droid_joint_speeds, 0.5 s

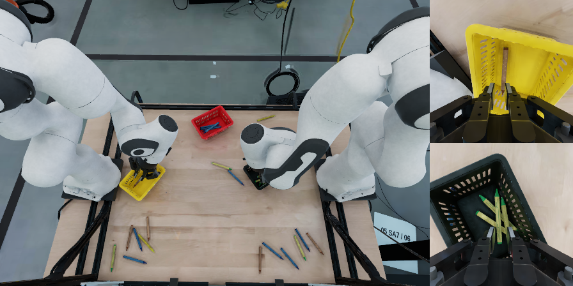R joints 11 7 -16 -163 9 156 117, 19 -178 50, -4 -24 -97, -99 -11 7, 19. L joints 0 -2 13 -173 -13 139 -87, 4 311 64, -24 48 -84, -47 -82 -33, 16. Camera -312 4 1016, 44 1 -90, 1 -100 -1

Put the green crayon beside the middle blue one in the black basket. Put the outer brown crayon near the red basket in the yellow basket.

[-0.04, -0.26, -0.05, 0.03, -0.22, -0.16, 0.32, 0.67, 0.14, -0.33, 0.10, 0.07, 0.25, -0.29, -0.16, 0.67]
